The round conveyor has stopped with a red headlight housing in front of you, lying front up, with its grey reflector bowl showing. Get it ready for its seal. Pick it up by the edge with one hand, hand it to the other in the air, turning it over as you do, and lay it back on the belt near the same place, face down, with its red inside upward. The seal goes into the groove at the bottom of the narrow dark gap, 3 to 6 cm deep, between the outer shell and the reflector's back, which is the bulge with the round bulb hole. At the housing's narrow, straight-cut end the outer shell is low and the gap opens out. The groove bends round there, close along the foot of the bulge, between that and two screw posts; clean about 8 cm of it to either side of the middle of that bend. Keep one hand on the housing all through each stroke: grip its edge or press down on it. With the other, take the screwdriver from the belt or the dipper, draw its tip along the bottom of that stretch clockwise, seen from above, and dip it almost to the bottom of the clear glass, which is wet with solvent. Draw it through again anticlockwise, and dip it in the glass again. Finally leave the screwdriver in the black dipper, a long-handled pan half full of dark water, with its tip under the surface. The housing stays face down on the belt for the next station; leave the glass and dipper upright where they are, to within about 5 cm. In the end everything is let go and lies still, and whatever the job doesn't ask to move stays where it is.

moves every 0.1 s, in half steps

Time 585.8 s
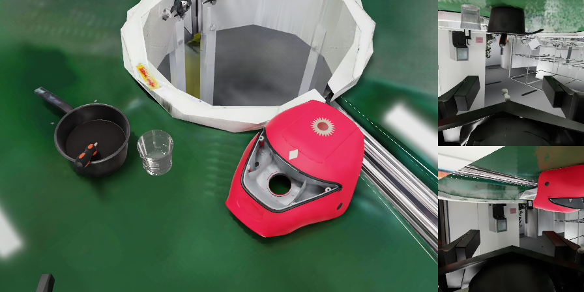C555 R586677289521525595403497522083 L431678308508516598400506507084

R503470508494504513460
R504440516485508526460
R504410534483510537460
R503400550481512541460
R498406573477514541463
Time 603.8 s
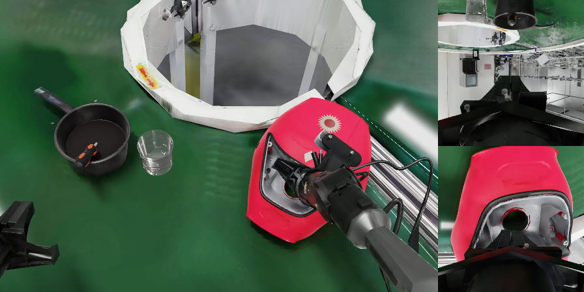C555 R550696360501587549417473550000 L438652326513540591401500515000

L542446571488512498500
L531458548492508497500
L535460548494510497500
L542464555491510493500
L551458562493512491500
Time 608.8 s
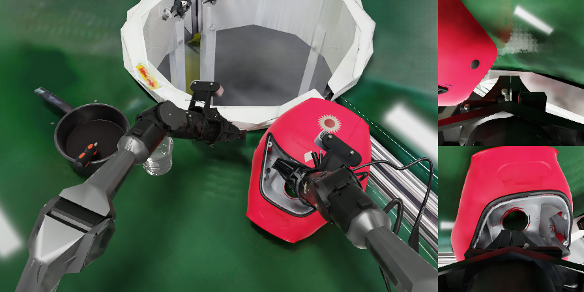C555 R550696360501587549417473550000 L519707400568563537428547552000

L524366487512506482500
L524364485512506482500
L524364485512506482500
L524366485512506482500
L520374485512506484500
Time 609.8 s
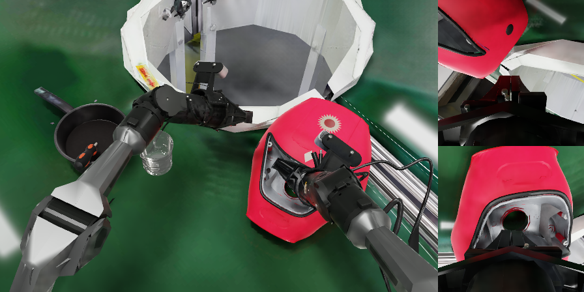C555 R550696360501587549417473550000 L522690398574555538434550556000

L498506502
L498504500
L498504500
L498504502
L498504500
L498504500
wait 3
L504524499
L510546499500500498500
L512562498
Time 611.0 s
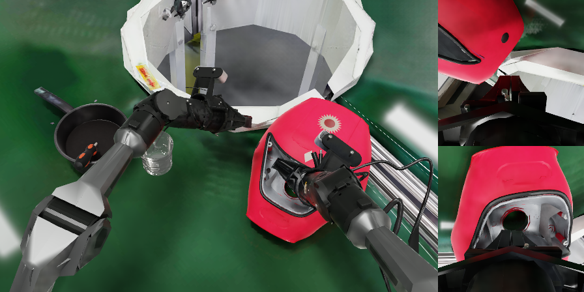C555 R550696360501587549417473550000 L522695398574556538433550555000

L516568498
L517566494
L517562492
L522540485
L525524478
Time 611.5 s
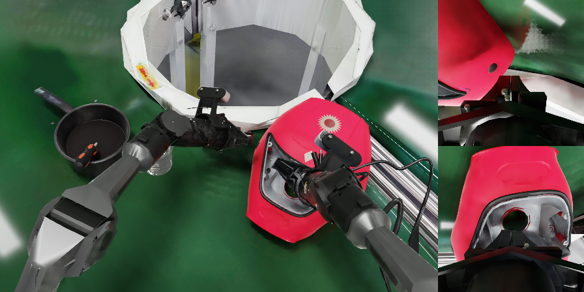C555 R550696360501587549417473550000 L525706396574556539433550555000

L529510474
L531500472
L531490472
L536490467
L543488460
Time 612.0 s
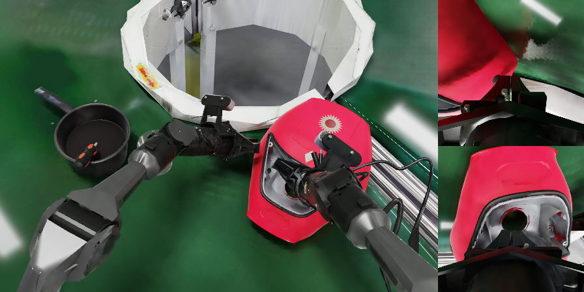C555 R550696360501587549417473550000 L527708394572556542431549553000

L551490455500508498500
L545492458498510498500
L536496465498510498500
L503472477498508498500
L474446489496508499500
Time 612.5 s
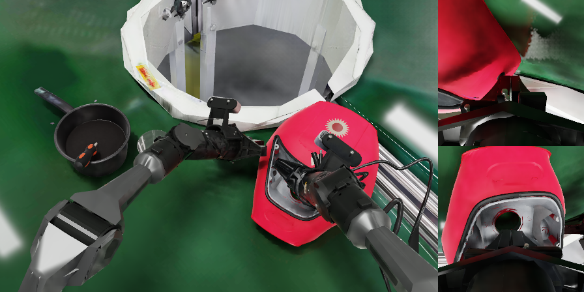C555 R550696360501587549417473550000 L530705391572555542432549554000

L458436485490496501534
L445440483484482504534
L448462473480468505523
L457480465480460503505
L464488456482456498500
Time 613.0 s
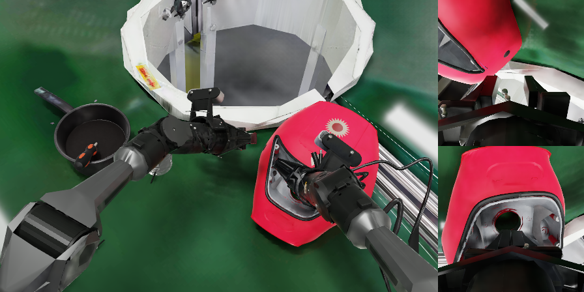C555 R550696360501587549417473550000 L520694386564561547424554535034

L469488450485454496500
L469482448491454491500
L469476448494454489500
L473472447499458480500
L479468446503460475500
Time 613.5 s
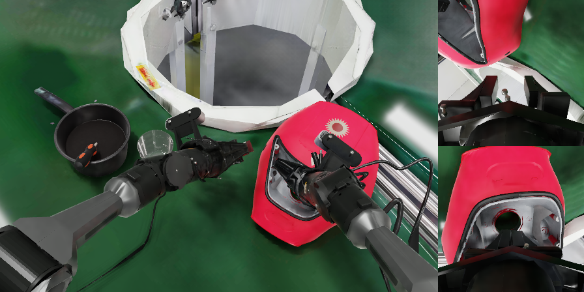C555 R550696360501587549417473550000 L515688372553560560423563505034

L489468447506468469500
L495468450506470467500
L500480470506482473500
L510480466506492471500
L521474457507496465500
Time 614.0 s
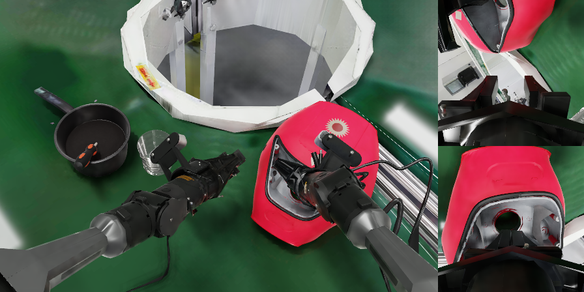C555 R550696360501587549417473550000 L513681361553549569440579490034

L533468441507502459500
L540464436506504455500
L542466440504510457500
L541472446503514463500
L538478455504514469500
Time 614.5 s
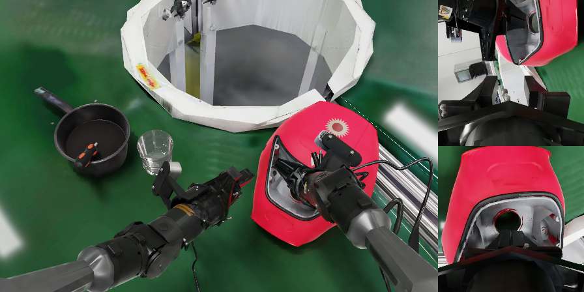C555 R550696360501587549417473550000 L518675348565534568465593486034

L531488472506512481500
L529492476506512485500
L527494476506512487500
L527496474506512487500
L525496476507512489500
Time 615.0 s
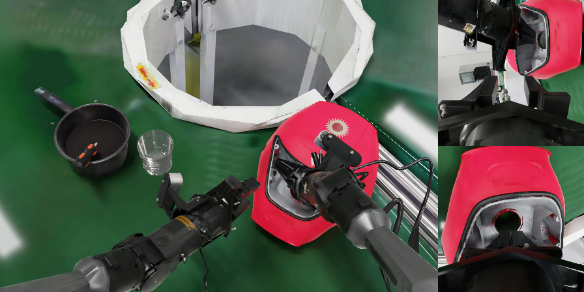C555 R550696360501587549417473550000 L520672342570529565475596484034

L526496480507512491500
L524496483507512491500
L524498483507512491500
L524500481507512491500
L524500485507510493500
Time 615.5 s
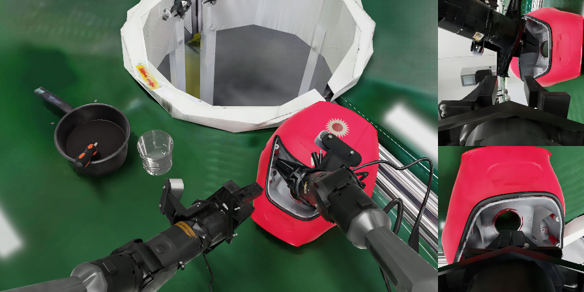C555 R550696360501587549417473550000 L522671339573526563481597483034

L521502491507508495500
L520502495508508497500
L518504498508508499500
L516504498508508499500
L516504498510508499500
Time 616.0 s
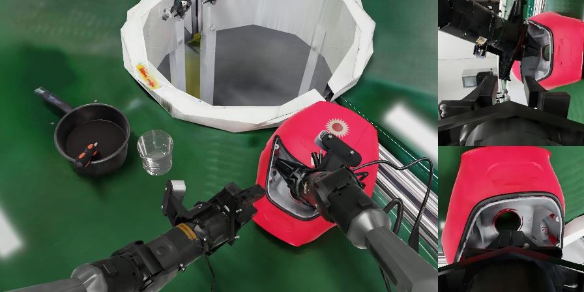C555 R550696360501587549417473550000 L523670338575524562482597484034

L514506500508506499500
L508508501
L504506501
hold
hold
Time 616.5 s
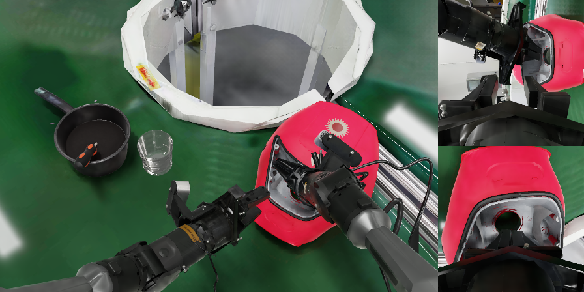C555 R550696360501587549417473550000 L524671338576522561482597487034

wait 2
R506492517499494496500
R511484535499488490500
R518480546499490490500
R526482545495494495500
R532486540492498497500
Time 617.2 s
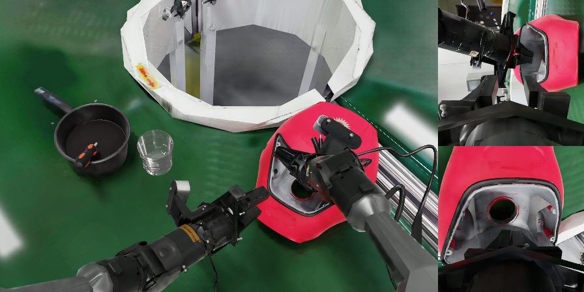C555 R552692366503588548414478545000 L524671338576522561482597487034

R534482542492500499500
R534482542492502501500
R534482542492502503500
R524486529
R522488525
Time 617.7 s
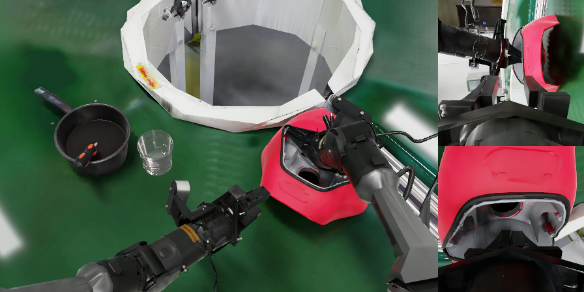C555 R557690373503590543414480547000 L524671338576522561482597487034

R519488524496502503500
R522488525
R517490518
R514492516498500502500
R512492515496500503500
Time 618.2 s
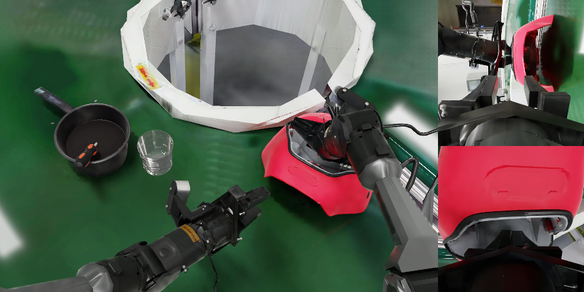C555 R559690377503591541414481547000 L524671338576522561482597487034

R514492516
R514490514
R514490514498502502500
R511492511
R509490507
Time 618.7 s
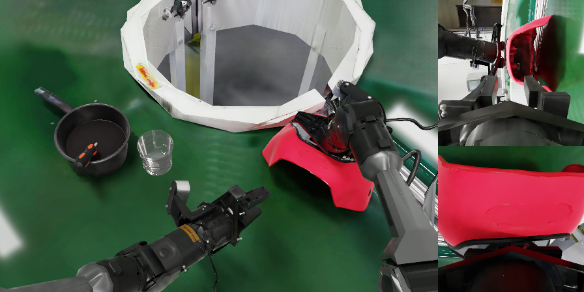C555 R561690380503592539414482548000 L524671338576522561482597487034

R506490503
R504490501
R504490501
R504488501
R504490501
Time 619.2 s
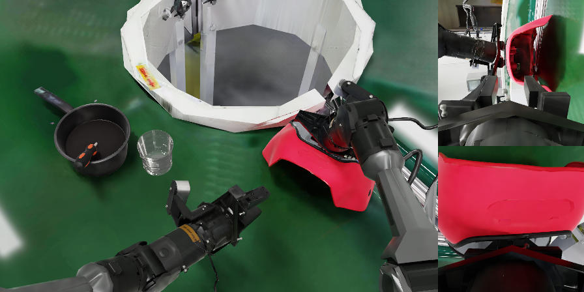C555 R562689380502592539414482548000 L524671338576522561482597487034

R502492502
R500494500
R500494500
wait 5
R499468490504500499500 L510498511
R497440480508500501500 L519496520502498498500
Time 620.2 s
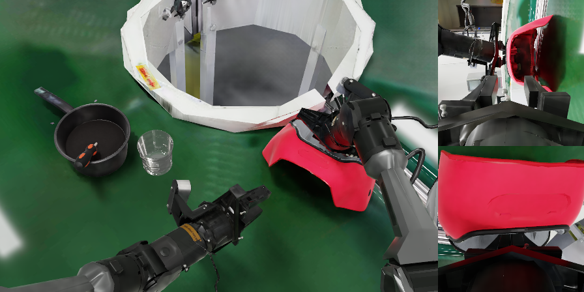C555 R562686380502591541415480548000 L525671339577522561482598488034

R497436476508500501500 L521496521
R504438469508500501536 L524498527502498498500
R509444464506502501536 L527496533504498497500
R512452466504502501525 L525494533
R534464467503510504506 L524494531503498496500
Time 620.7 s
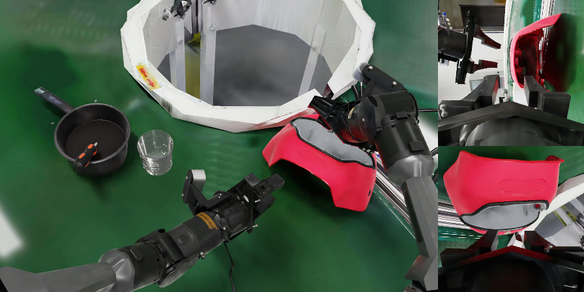C555 R563670374501588548415476547035 L531671345577520561484598489034

R556478468501516506500 L522494531503498496500
R572488466499522506500 L524496531505500495500
R556498478499518506500 L517492522505500495500
R553502477499518506500 L519490522505500493500
R559504474497520508500 L521492521505500491500
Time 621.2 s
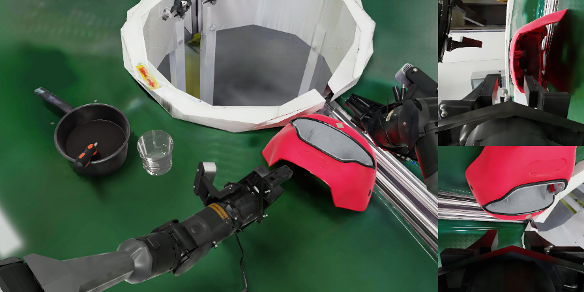C555 R576664368504587549422472556035 L535673350576518562485598490034

R570504468497524508500 L525492525505500491500
R554506479497520506500 L518490518505500493500
R553508473497520508500 L518492516505500493500
R556510466497522508500 L520496517507500491500
R567510459497524510500 L523500519507500491500
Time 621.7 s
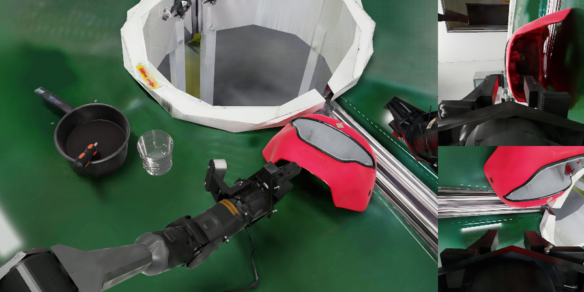C555 R589660361507587548433468567035 L540677354577515562488599492034

R551512471497520508500 L516494514507500493500
R548512469497520508500 L509482507505500493500
R552514463497522508500 L502474502505500493500
R559514456497524510500 L500470500505500493500
R546518468497520508500 L500472500505500495500
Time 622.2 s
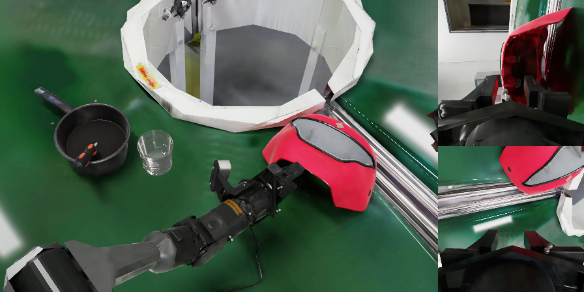C555 R602657352511587548445465576035 L542679356577513562489599493034

R537520473497518508500 L500474500503498496500
R529524476497516508500 L500476500
R527524476497514508500 L498478498
R524524483497512506500 L498482498
R519524489497510506500 L498490500
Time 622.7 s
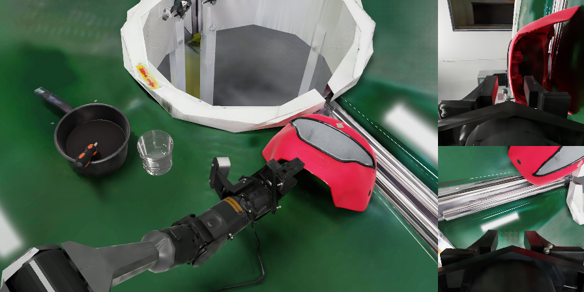C555 R608656345513587548453463580035 L541676356577511563491599494034

R515526494497510506500
R513528494497508506500
R513528494497508506500
R514528496497508506500
R512528498497508506500
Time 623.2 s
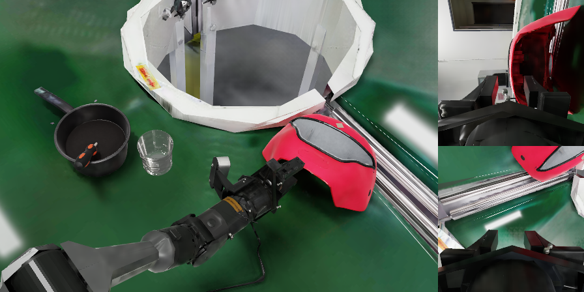C555 R611655342514587548458461582035 L541676356577511563491599494034

R508528503497506504500
R505530507495504505500
R501530510495502505500
R501530510495502505500
R501530510495502505500
R501530510495500505500
R501528508
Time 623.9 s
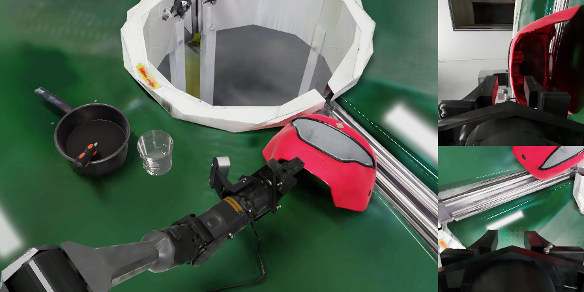C555 R611656341514587547460461583035 L541676356577511563491599494034

R501522508
R501514504
R500506502
hold
hold
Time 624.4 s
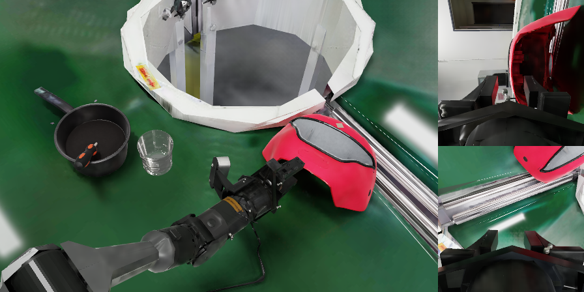C555 R611658342513588546461462584035 L541676356577511563491599494034

hold
L513500510502500498500
L527500521504502497500
L536502529503500496500
L538508529503500496500
L536510526
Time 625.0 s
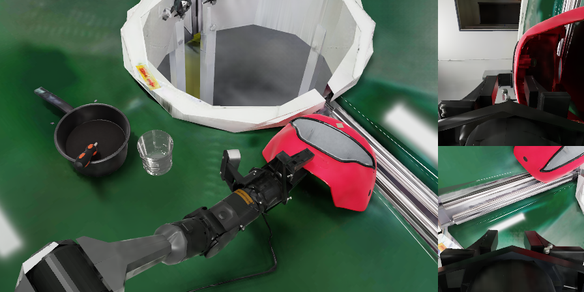C555 R611659342513588546461462584035 L547675361577506563494600497034

L531510524502502498500
L522508513502502500466
L511508505500502500466
L506504499498500500481
hold
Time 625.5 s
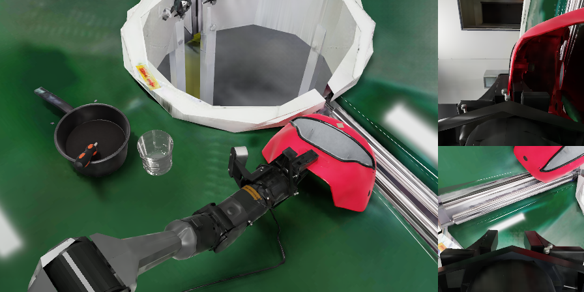C555 R611659342513588546461462584035 L550677363577505564497600497004

hold
hold
L502476484506502501497
L502452469510502499497
L488428467517502504497
L476406469523502507497
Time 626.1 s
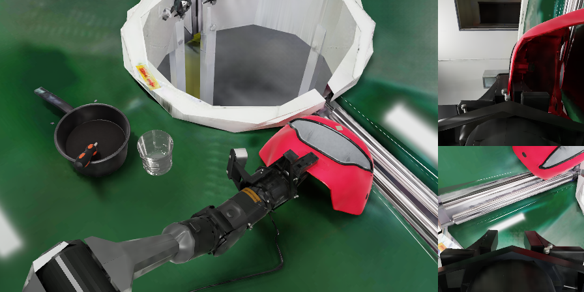C555 R611659342513588546461462584035 L549675361577508564492600497004

L477408479523502503497
L470396486529500502497
L462380487533500502497
L469386492566500526497
L480400499597500550497
